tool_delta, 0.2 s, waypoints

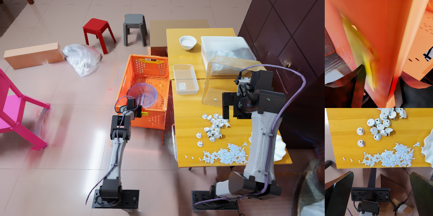R 306 638 387, 0 86 51, 100 -1 1, 87. L -144 1184 756, 7 77 64, 8 -64 76, 39. Camera 1449, 1 84 55, 100 -2 0

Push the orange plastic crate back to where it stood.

R500500500 L499494491499501501461
